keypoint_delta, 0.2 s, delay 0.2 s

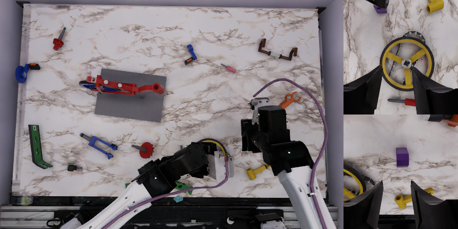R 271 768 -17, 4 96 27, 99 -7 10, 45. L 127 738 -66, 81 58 9, 8 4 -100, 43. Camera 853, 1 100 8, 100 -1 0

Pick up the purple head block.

R493506504509502499500500497 L501502501500500504500500495
